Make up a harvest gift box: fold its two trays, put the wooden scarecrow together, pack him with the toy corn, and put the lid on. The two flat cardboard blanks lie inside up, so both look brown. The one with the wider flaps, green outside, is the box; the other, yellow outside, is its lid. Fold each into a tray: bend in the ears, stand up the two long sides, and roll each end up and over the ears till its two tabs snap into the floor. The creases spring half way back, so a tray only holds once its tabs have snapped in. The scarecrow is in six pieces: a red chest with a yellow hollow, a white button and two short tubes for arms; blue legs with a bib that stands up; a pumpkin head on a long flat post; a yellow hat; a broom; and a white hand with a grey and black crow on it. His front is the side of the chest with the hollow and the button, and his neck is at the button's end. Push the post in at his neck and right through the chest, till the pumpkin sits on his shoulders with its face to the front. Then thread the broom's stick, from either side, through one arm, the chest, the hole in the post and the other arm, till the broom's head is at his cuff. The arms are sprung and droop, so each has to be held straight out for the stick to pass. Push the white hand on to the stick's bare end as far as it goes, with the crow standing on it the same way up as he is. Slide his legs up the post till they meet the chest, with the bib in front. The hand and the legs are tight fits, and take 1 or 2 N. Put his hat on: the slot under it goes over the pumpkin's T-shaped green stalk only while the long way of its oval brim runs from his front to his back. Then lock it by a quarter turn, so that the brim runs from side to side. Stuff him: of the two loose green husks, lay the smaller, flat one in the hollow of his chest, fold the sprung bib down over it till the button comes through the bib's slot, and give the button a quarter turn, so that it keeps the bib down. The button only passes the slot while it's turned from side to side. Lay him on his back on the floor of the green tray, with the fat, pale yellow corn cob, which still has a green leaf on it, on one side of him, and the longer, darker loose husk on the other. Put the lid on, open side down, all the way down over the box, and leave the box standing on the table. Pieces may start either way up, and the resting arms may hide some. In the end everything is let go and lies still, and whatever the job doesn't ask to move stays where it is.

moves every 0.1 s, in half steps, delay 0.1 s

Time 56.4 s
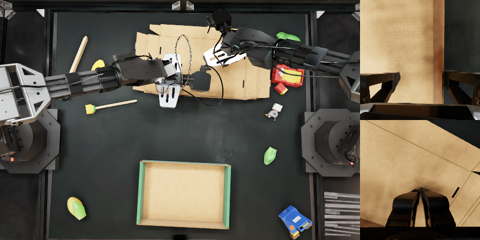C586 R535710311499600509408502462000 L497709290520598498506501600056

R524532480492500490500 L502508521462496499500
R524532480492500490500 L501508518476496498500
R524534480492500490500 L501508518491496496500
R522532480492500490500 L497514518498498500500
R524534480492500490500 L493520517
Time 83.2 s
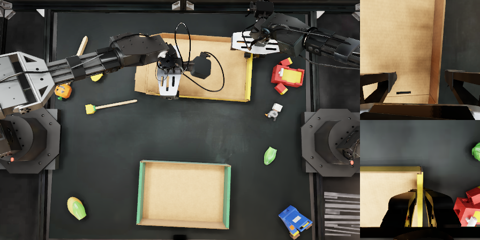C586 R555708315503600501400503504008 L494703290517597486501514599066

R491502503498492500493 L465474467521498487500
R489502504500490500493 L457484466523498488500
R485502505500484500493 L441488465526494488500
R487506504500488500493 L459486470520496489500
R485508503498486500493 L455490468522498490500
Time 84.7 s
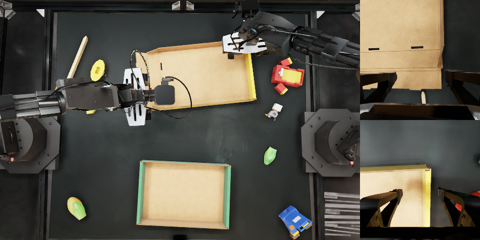C586 R549706315511599501401511490067 L477698280529594517491485598066

R476504500500502490500
R476504498502500490500
R484514497499500494500
R492522497
R498524500
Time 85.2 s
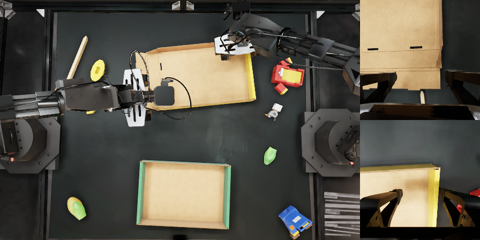C586 R546707314516599501402516490067 L477698280530594517491485599066

R498522498
R503520496497504495500
R509524494497504493500
R508524491497504493500
R507522493497502495500
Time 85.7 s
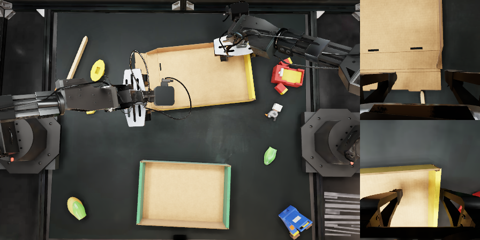C586 R546709314517599501402517490067 L477698280530594517491485599066

R507522493497502495500
R505520493497502495500
R505520493497502495500
R505520493497502495500
R507520493497502495500
R507522493497502495500
R505520493497502495500
R505520493
R507522493497502495500
R510524492495502495500 L514518490500496500500
R510528490495502493500 L526534480500492498500
R510526490495502495500 L523546496
R512526492495502495500 L517544521
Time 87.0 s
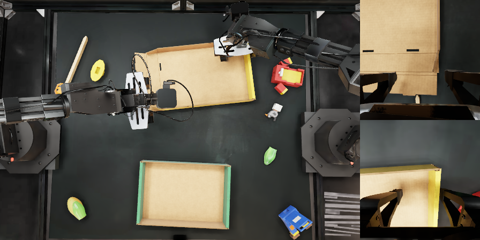C586 R546709314517599501402517490067 L479702278530594517489485598066

R510528492495502495500 L517514542
R510526492495502495500 L521486553
R508526489495502495500 L511470565492496497500
R510526492495502495500 L497470575483496493500
R510528492495502495500 L489474575481494491500
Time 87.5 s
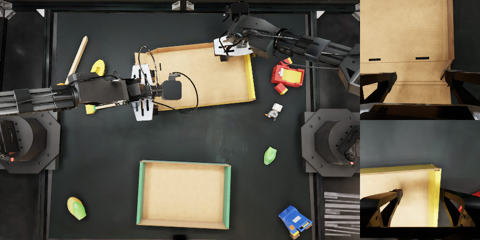C586 R546709314517599501402517490067 L481702287530594513491489599066

R510528492495502495500 L490476577480492486500
R510526492495502495500 L494480578478494484500
R510526492495502495500 L493486586477494484500
R508526489495502495500 L495494562484492489500
R508526489495502495500 L495506560483494491500
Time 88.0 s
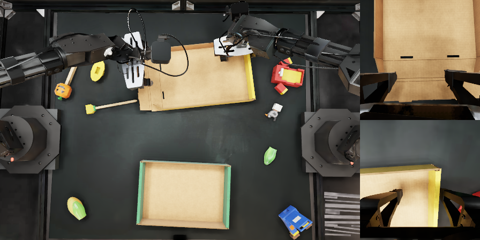C586 R546709314517599501402517490067 L477699304539592501488504599066

R510526492495502495500 L497514562479498490500
R510526492495502495500 L493514560483496491500
R510526492495502495500 L494530533489494494500
R508526489495502495500 L504546501494496497500
R510526492495502495500 L521536471
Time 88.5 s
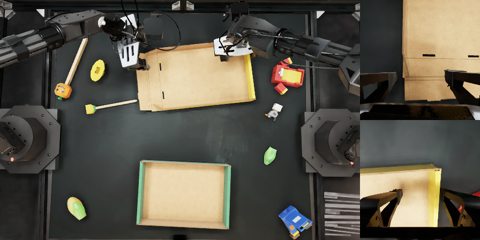C586 R546709314517599501402517490067 L477703312544590494488512598066

R510526492495502495500 L529522450
R510528492495502495500 L504490464498504498500
R510526492495502495500 L472466489499506492500
R508526489495502495500 L466460508500502490500
R510526492495502495500 L451478526500500486500
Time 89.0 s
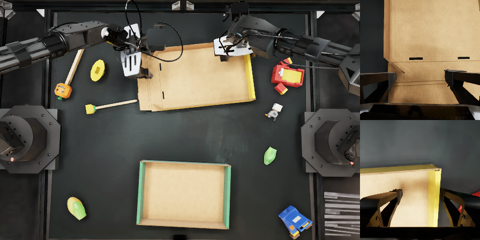C586 R546709314517599501402517490067 L477701308547588493491512599066

R510526492495502495500 L442496530501502482500
R510526492495502495500 L437504532499502482500
R510526492495502495500 L446504529499500484500
R510526492495502495500 L467502514498498489500
R508526489495502495500 L478508508496498489500
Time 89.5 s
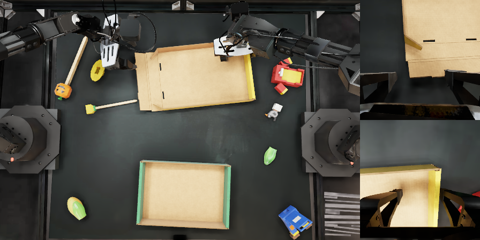C586 R546709314517599501402517490067 L465702314556583494496510599066

R508526489495502495500 L481514505498500489500
R510528492495502495500 L481518507497498491500
R510526492495502495500 L479522506495496493500
R510526492495502495500 L483522503495496495500
R508526489495502495500 L483520503495496495500
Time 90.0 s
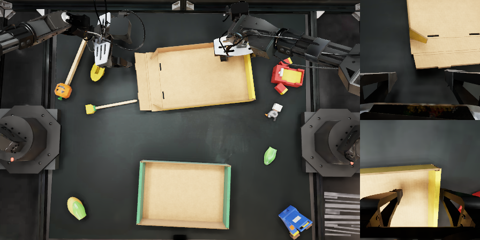C586 R546709314517599501402517490067 L463703316561579494498509600066

R510526492495502495500 L484520501495498495500
R510526492495502495500 L484520499495498495500
R510526492495502495500 L486520500494498497500
R510528492495502495500 L490516498494498499500
R508526489495502495500 L493512495492498499500
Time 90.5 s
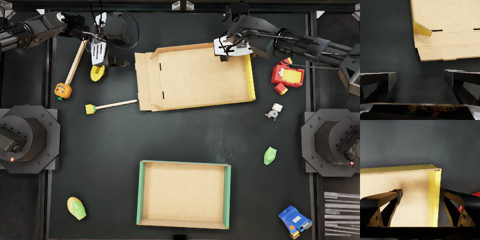C586 R546709314517599501402517490067 L461705317563577495498508600066

R508526489495502495500 L493510493494498499500
R510526492495502495500 L493510495494498501500
R510526492495502495500 L495508495
R510526492495502495500 L495508495
R508526489495502495500 L494508497
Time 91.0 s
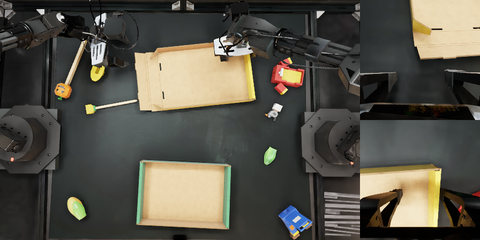C586 R546709314517599501402517490067 L460706316563577494498509600066

R510526492495502495500 L496506497
R510526492495502495500 L498504498
R510526492495502495500
R508526489495502495500
R508526489495502495500
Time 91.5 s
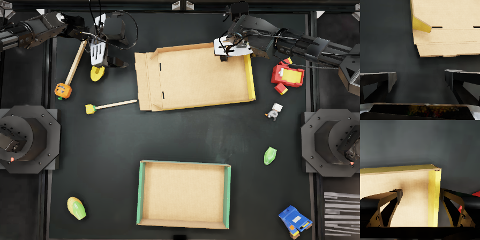C586 R546709314517599501402517490067 L460707316563577493497511599066

R510528492495502495500 L506466489
R510526492495502495500 L512434476504500503500
R510526492495502495500 L527438454511500506500
R510526492495502495500 L536462433517500509500
R510526492495502495500 L539482432519500509500
R508526489495502495500 L539486432519500509500
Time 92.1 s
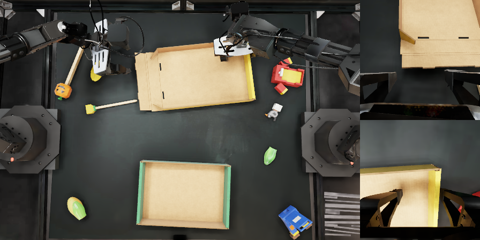C586 R546709314517599501402517490067 L464699306559581498493507599066

R510526492495502495500 L538490434519498509500
R510526492495502495500 L535490439517500509500
R510526492495502495500 L536490435519500509500
R510526492495502495500 L538490436521500510500
R510526492495502495500 L539488440521504508500
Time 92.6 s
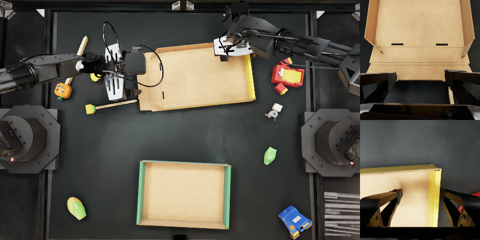C586 R546709314517599501402517490067 L471699291551586508486499599066

R510526492495502495500 L540486438521506508500
R508526489495502495500 L545482439521504506500
R508526489495502495500 L551480444522506504500
R510526492495502495500 L539512473518510501500
R510526492495502495500 L529544499513508498500
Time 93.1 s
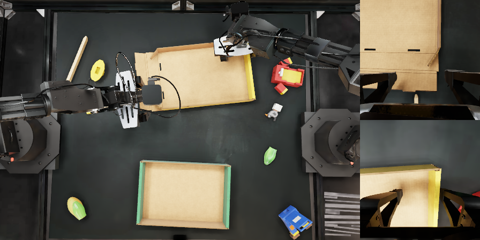C586 R546709314517599501402517490067 L477700277543589517486488598066

R510526492495502495500 L523538510507504495500
R510526492495502495500 L517520521503504496500
R508526489495502495500 L512504535503504496500
R510526492495502495500 L521496542
R510526492495502495500 L536490539501500494500
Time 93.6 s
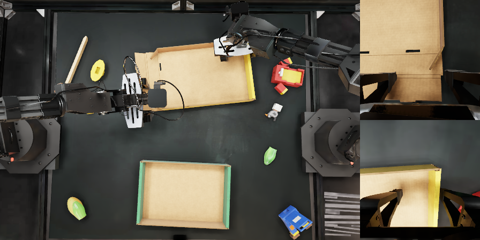C586 R546709314517599501402517490067 L478707282543589517488487598066

R510526492495502495500 L544488528503502494500
R508526489495502495500 L541488522503502494500
R508526489495502495500 L534486514503502494500
R510526492495502495500 L525486510503502494500
R510526492495502495500 L515456509503502492500
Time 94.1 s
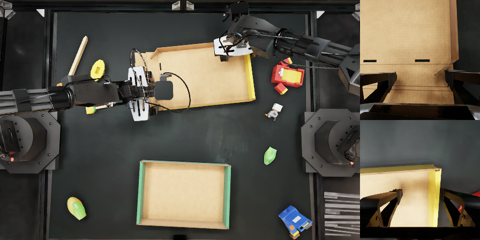C586 R546709314517599501402517490067 L482707285543589517487487598066

R510526492495502495500 L505430507503502492500
R510526492495502495500 L490438531498504487500
R510526492495502495500 L478462555495508483500
R510526492495502495500 L465482571489502482500
R510526492495502495500 L458490574487498481500
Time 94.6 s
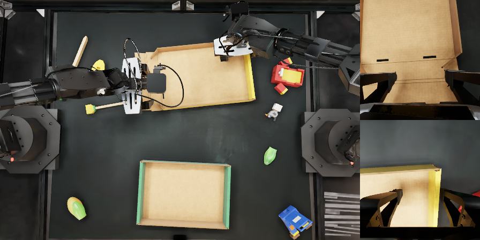C586 R546709314517599501402517490067 L477701291547587511493491599066

R510526492495502495500 L459492570485498481500
R510526492495502495500 L460494566485500483500
R508526489495502495500 L458494566485500483500
R510526492495502495500 L459500560486502485500
R510526492495502495500 L466502555488502488500
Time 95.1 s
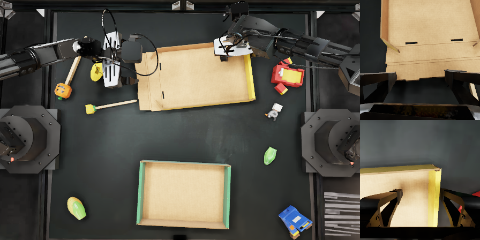C586 R546709314517599501402517490067 L466702305557582501496502600066

R510526492495502495500 L475498546492502490500
R510526492495502495500 L487502540495502491500
R508526489495502495500 L494506533497502491500
R508526489495502495500 L497508528499502492500
R510526492495502495500 L499506526499500494500
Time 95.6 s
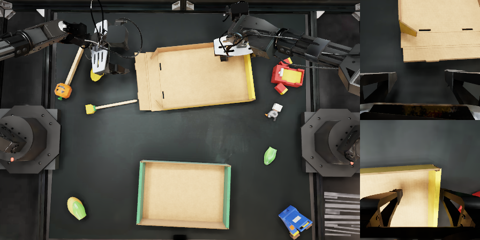C586 R546709314517599501402517490067 L461705311561579494497510599066

R510526492495502495500 L502504525
R510526492495502495500 L502504525501502494500
R508526489495502495500 L500504522503502494500
R510526492495502495500 L500502522501500494500
R508526489495502495500 L502500521
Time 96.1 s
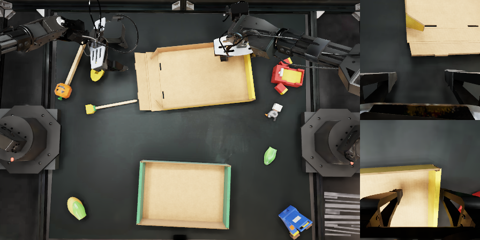C586 R546709314517599501402517490067 L459707314563578492497512599066

R510526492495502495500 L503498517
R510526492495502495500 L506494513
R510526492495502495500 L506492511
R510526492495502495500 L506492511
R508526489495502495500 L506492511
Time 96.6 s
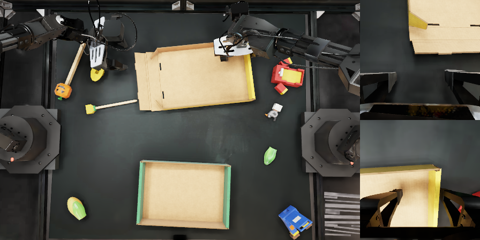C586 R546709314517599501402517490067 L459708315563577492496513599066

R508526491495502495500 L505494509
R510526492495502495500 L503496507
R510526492495502495500
R510526492495502495500
R510526492495502495500
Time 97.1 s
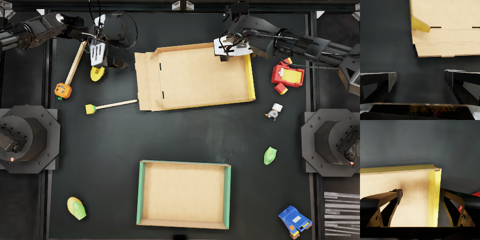C586 R546709314517599501402517490067 L460707316564577493497511599066

R508526489495502495500
R508526489495502495500 L506512499
R510526492495502495500 L513524498500498498500
R510526492495502495500 L541520495505502485500
R510526492495502495500 L567510490507508473500
R510526492495502495500 L568498482499510473500
R510526492495502495500 L558490482490508478500
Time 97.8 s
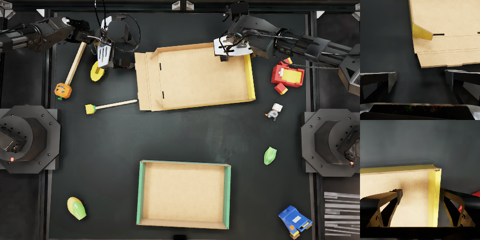C586 R546709314517599501402517490067 L468710316572569493502508600066

R510526492495502495500 L548474484490508488500
R508526489495502495500 L545462486493508495500
R510526492495502495500 L550456484493510503500
R510526492495502495500 L553452487495510507500
R510526492495502495500 L555454489498510512500
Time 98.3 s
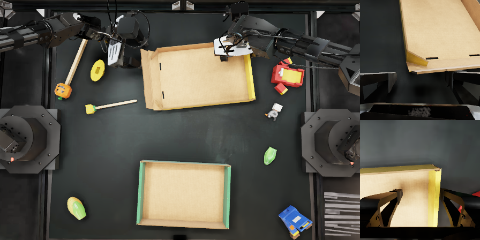C586 R546709314517599501402517490067 L477705315573566485505517599066

R508526489495502495500 L559454490501510516500
R510526492495502495500 L556466492502510523500
R510526492495502495500 L552478493503510527500
R510528492495502495500 L544500494502510533500
R510526492495502495500 L538514491502508535500
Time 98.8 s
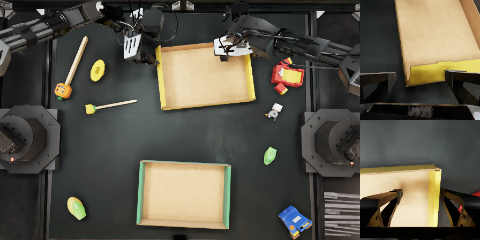C586 R546709314517599501402517490067 L487700315559579481505520598066

R510526490495502495500 L530528491502508537500
R508526489495502495500 L524534492504508537500
R508526489495502495500 L512540492505506540500
R510526492495502495500 L503544492509504542500
R510526492495502495500 L491538494513502543500
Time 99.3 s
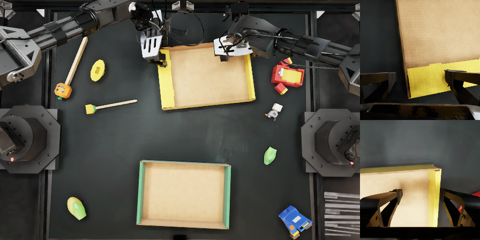C586 R546709314517599501402517490067 L490708315534592480500521598067

R510526492495502495500 L478528496513500543500
R508526489495502495500 L478512500511484530500
R510526492495502495500 L477502502511470520500
R510526492495502495500 L476502500510462514500
R510528492495502495500 L476502498508460512500
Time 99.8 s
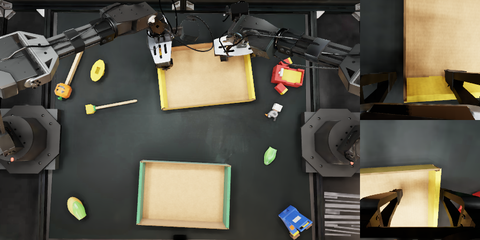C586 R546709314517599501402517490067 L488711314517598490478514597067

R510526492495504495500 L476498498508460510500
R508526489495502495500 L476498496506462509500
R508526489495502495500 L478494496506462509500
R510526492495502495500 L477496494506460511500
R510526492495502495500 L477494492506460513500
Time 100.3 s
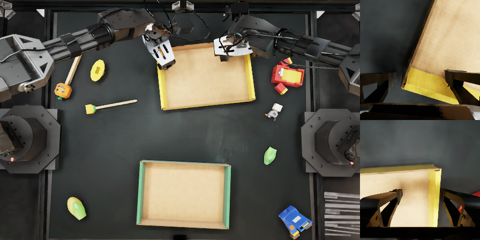C586 R546709314517599501402517490067 L484711314513599497446510583067

R510526492495502495500 L477496492506460513500
R510526492495502495500 L479494490504460511500
R510526492495502495500 L481494491504460511500
R510526492495502495500 L482492489502460511500
R508526489495502495500 L482494487502460513500
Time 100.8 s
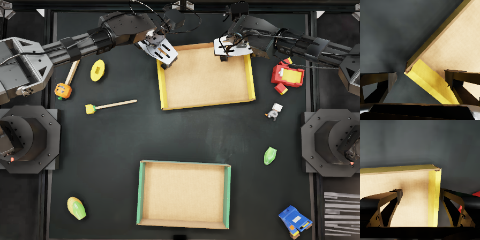C586 R546709314517599501402517490067 L481712313505600501420504559067

R510526490495502495500 L491492484502460511500
R510526492495502495500 L498492479500460512500
R510526492495502493500 L503492484501476508500
R510526492495504495500 L509494485503480505487
R510526490495502495500 L513496486504474501487
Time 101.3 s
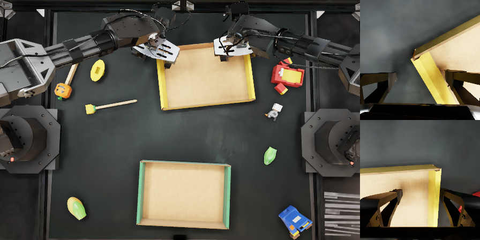C586 R546709314517599501402517490067 L480711310499600499406499534062

R510526490495502495500 L512496488504476501493
R510526492495502495500 L512496490504472501486
R510526492495502495500 L516496491504464501486
R510526492495502495500 L512496492504460501479
R508526489495502495500 L507496495504458501485
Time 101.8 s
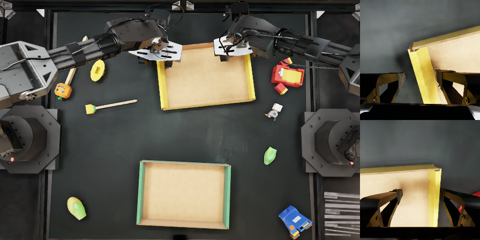C586 R546709314517599501402517490067 L482711308498600499400498506035

R510526492495504495500 L502496498504466501479
R510526492495504495500 L500498500504474501485
R510526492495502495500 L498498500504486501479
R510526492495502495500 L496496501502496500485
R510526490495502493500 L498496502502500500493
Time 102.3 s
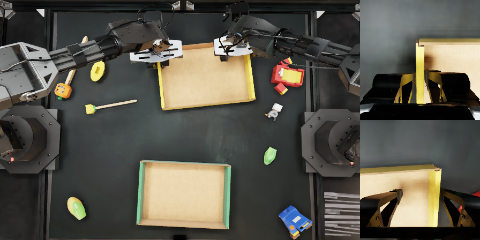C586 R546709314517599501402517490067 L483711307498600499401498488008

R510526492495502495500 L498496500502500500493
R510526492495502495500 L498496502502500500493
R510526492495502493500 L500496502
R510526490495502493500 L500494502
R512526490495502493500 L500496502
R510526490495502495500
R510526492495502495500 L498496502
R510526492495502495500 L500496502
R510526492495502493500
R510526492495504493500
R510526492495502495500
R509508494496500497500
R510486500500500500500
R507462497
